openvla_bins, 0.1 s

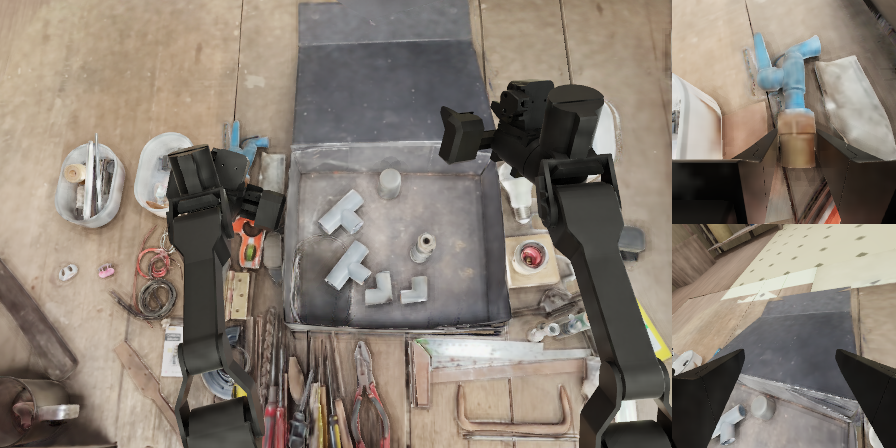R 194 -161 776, -42 -58 70, 90 -17 40, 86. L -173 -64 947, 5 -32 94, 96 28 4, 27. Camera 895, -5 -29 -96

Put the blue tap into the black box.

139 133 143 118 128 132 255 128 128 128 128 128 128 0
